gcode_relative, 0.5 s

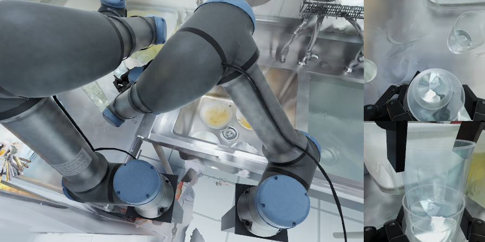R 511 441 73, 65 74 -15, 75 -66 0, 63. L 507 437 147, 6 34 -94, 99 -17 0, 68. Camera -105 7 764, 48 14 -86, 15 -99 -7

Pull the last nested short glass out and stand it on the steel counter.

T1 G91 G1 X-0.3 Y0.3 Z0.0 A0.0 B0.0 C0.0 S81.7
T2 G91 G1 X-0.3 Y0.4 Z26.2 A0.0 B0.0 C0.0 S27.9
